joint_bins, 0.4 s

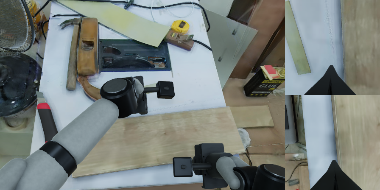R joints -39 64 -71 -120 0 33 -28, 376 -151 55, 25 27 -93, 97 -3 25, 0. L joints -43 7 -50 -64 -21 33 -60, 556 -17 58, 10 -26 -96, -99 -1 -10, 0. Camera 240 59 713, 47 -12 -87, -8 -99 9

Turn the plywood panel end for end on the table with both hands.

129 128 129 128 128 128 128 0 128 126 130 132 127 126 128 0
